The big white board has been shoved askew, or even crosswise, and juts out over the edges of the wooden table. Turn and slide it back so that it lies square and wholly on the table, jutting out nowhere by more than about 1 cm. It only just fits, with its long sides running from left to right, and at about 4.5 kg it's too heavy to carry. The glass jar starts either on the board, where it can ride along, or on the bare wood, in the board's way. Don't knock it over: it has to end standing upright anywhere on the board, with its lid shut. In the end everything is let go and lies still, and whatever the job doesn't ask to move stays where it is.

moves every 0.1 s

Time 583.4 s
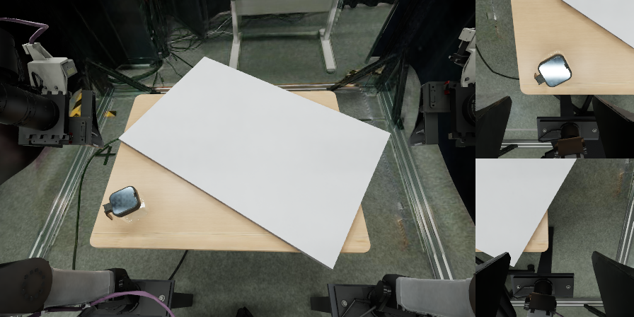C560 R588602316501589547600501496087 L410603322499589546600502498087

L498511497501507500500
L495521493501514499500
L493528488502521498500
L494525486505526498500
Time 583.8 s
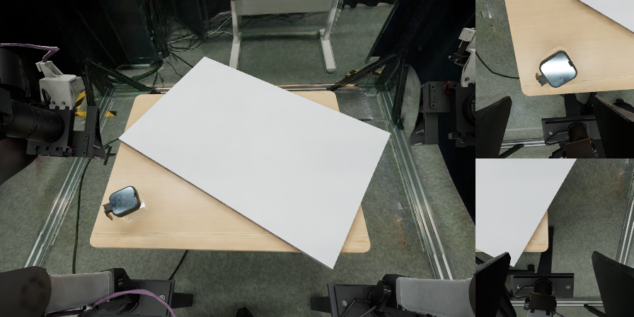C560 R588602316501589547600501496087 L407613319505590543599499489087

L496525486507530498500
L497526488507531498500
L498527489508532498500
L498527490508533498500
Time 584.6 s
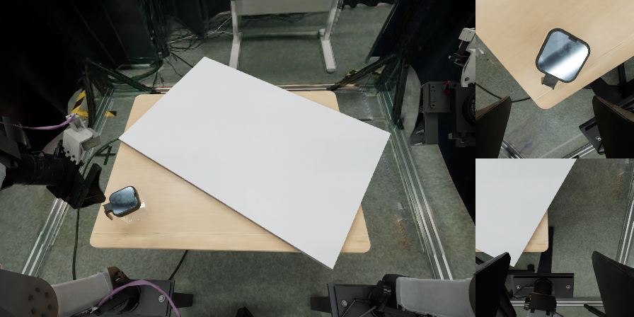C560 R588602316501589547600501496087 L402636308533588535580494440087

L498517499510525498500
L498516500509522498500
L498515500508520498500
L498517498506519497500
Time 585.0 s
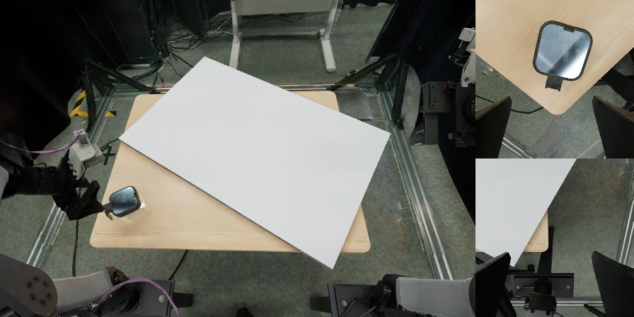C560 R588602316501589547600501496087 L400643307541586531566496425087

L499513499506516497500
L500510500506513498500
L501508499505511498500
L501508499504510497500
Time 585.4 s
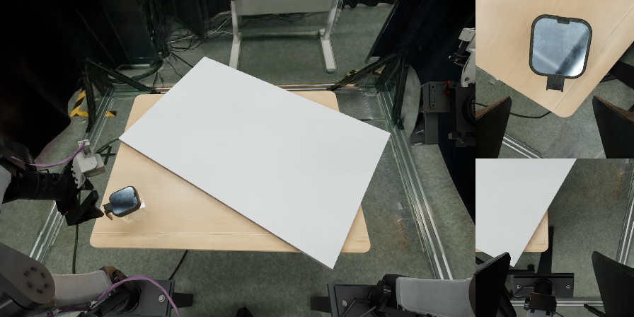C560 R588602316501589547600501496087 L399647306545585528556498417087

L501507499504509497500
L501507499504508497500
L501506499503508497500
L501506499503507497500
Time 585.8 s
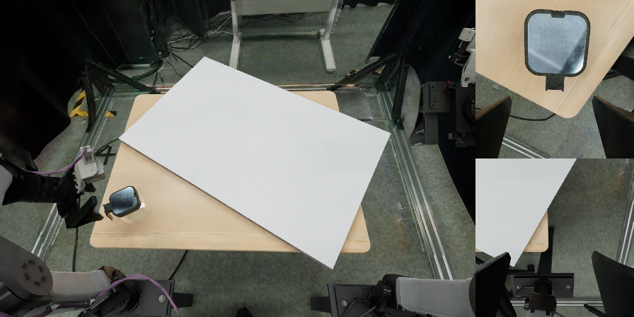C560 R588602316501589547600501496087 L398650305547585526550498414087

L502503500503505497500
L503501500503503497500
L503499501503502497500
L503499501502501497500
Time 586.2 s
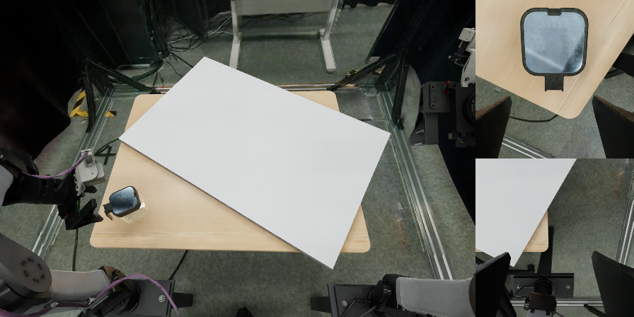C560 R588602316501589547600501496087 L398651304548584525547499412087

L503499501502501497500
L503499501502500497500
L503499501
L502499501
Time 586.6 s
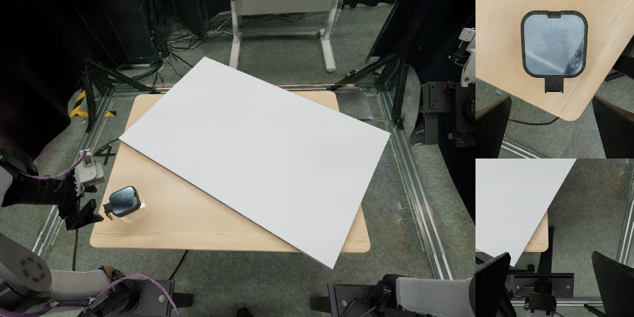C560 R588602316501589547600501496087 L399651305550583526547499412087

hold
hold
hold
hold
L503506501
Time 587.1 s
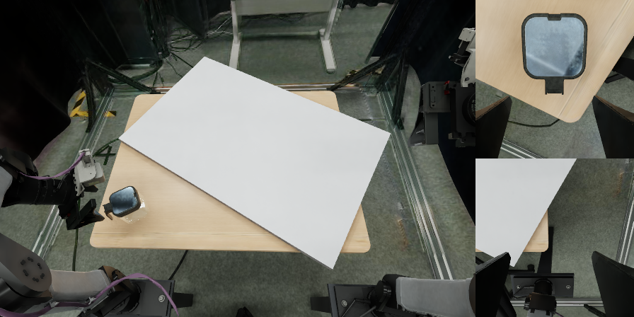C560 R588602316501589547600501496087 L399651305550582526547499412087

L505513502
L508518503
L510520504
L513520505
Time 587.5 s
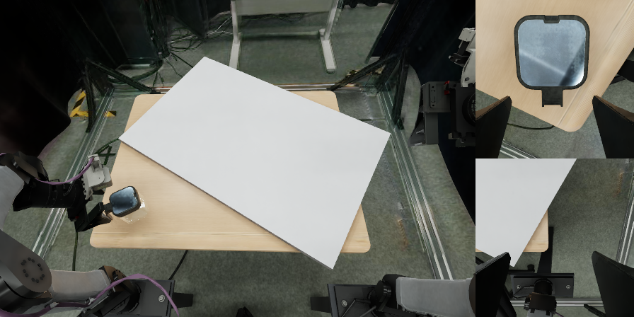C560 R588602316501589547600501496087 L401656305550582526546500411087

L513520505
L514520506
L515520506
L516519506
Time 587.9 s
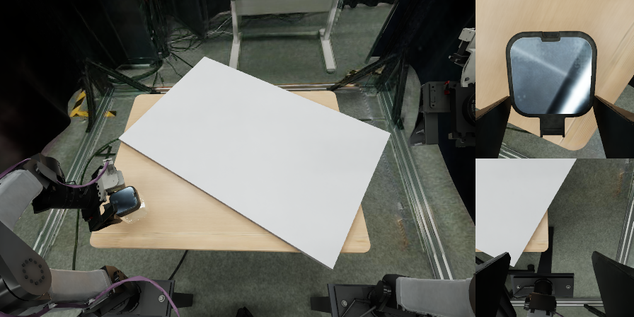C560 R588602316501589547600501496087 L405664307550583526545501411087

L515518505498498499500
L510512503498498499500
L506505502498498499500
L503501503
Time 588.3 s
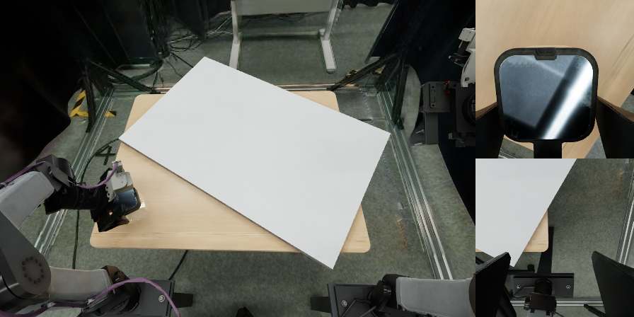C560 R588602316501589547600501496087 L407668307550583525546499411087

L502500504
L502500504500499500476
L502500504500499500476
L501500502500499500486
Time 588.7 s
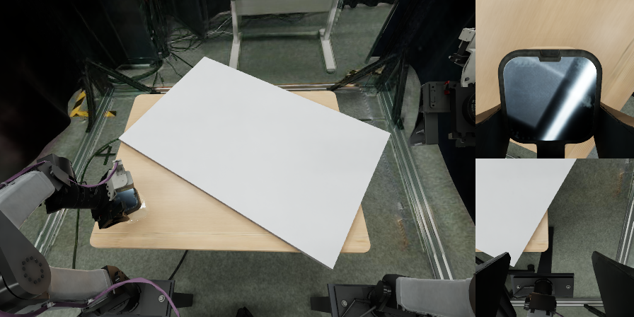C560 R588602316501589547600501496087 L408668308550582526547499412074

L501500501500500500489
L501500501500500500489
L500500501500500501489
hold
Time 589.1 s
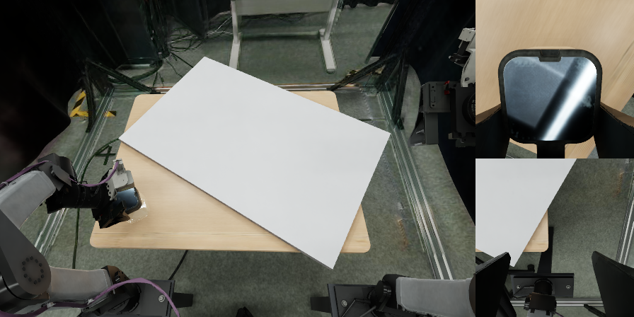C560 R588602316501589547600501496087 L408668308550582526547499412074

hold
L499492499
L499483499
L499473501
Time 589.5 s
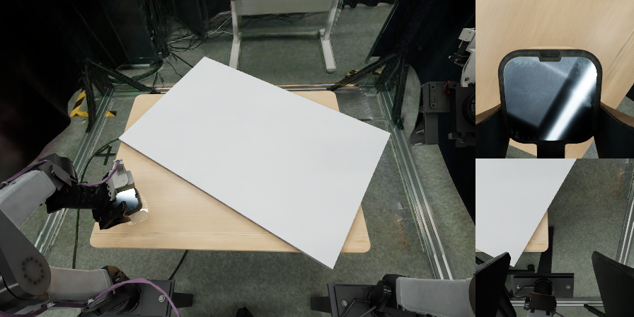C560 R588602316501589547600501496087 L409668307551582524547496412074

L496464506503500502490
L493458513507500503490
L492457514508500504490
L493468512508500503490
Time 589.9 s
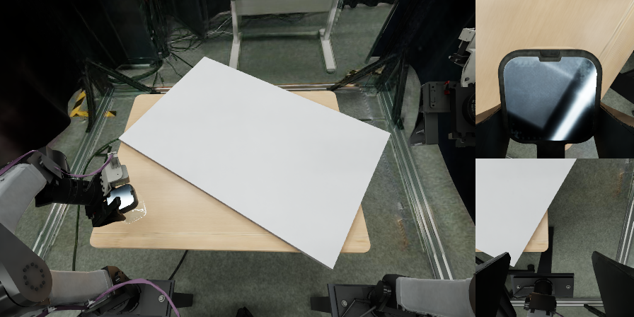C560 R588602316501589547600501496087 L409659306552583521547493412074

L494478511507500503490
L495484509506500503490
L495484509506500502490
L495484509506500502490
L495484509506500503490
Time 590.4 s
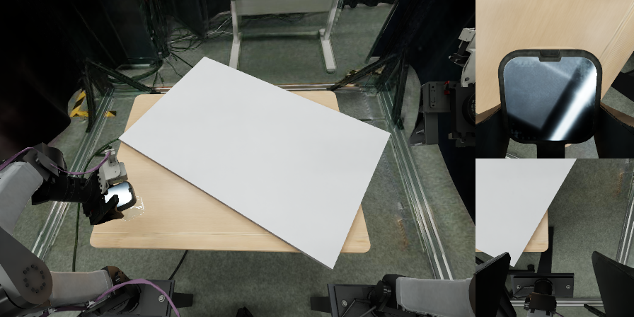C560 R588602316501589547600501496087 L409657307551583523547495412074

L496487508506500502490
L498492504504500501490
L500497501
hold
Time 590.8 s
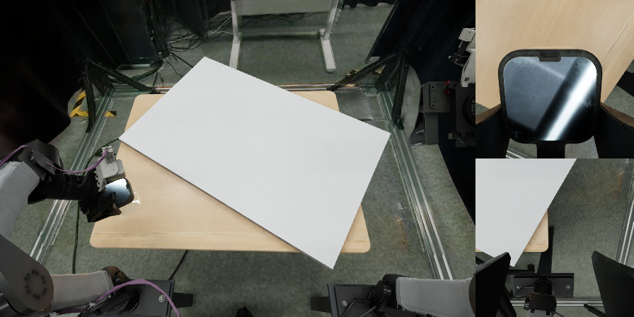C560 R588602316501589547600501496087 L408655309550583526547499412074

hold
L506499505
L511499509
L522499517
L530499524
L529499521499497499490
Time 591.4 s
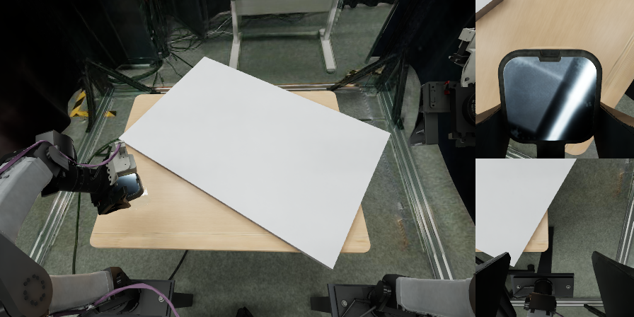C560 R588602316501589547600501496087 L415654314550583526543502410074

L529500520497496498490
L530501522497495499490
L531502524497495499490
L531505524495495499490
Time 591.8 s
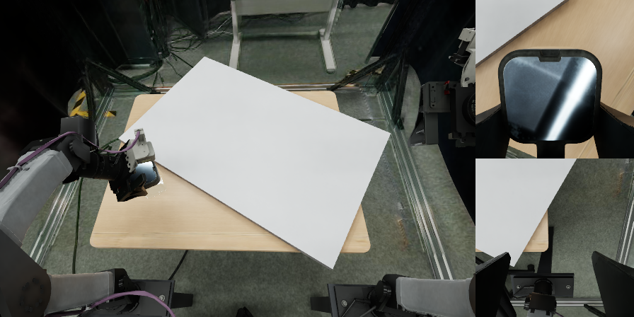C560 R588602316501589547600501496087 L426653322551581527543503410074

L531507524494494500490
L530507525495495501490
L530507525496494501490
L530506527496494501490
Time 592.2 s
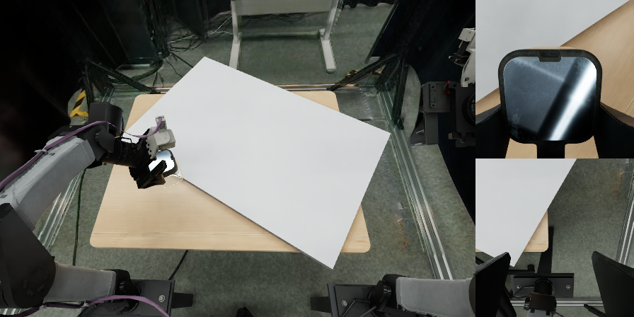C560 R588602316501589547600501496087 L436653329552581526543501410074

L529506526496494501490
L530507527497495502490
L530507528498495502490
L530507528498495502490
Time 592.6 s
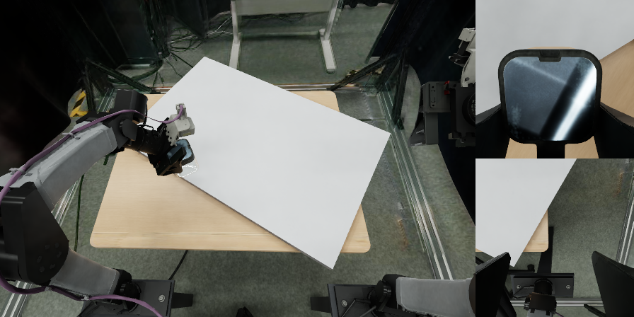C560 R588602316501589547600501496087 L448653339552581525544500410074

L530507529498495502490
L530507530498495502490
L530507530499496502490
L531507530499496502490
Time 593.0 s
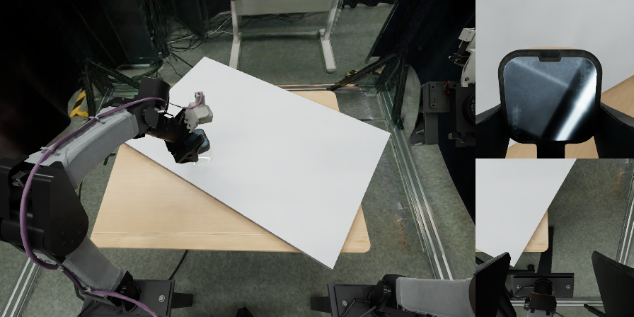C560 R588602316501589547600501496087 L458653347552582524544499410074

L531507530499496502490
L531507530499496502490
L531508528499496503490
L531509528499496503490
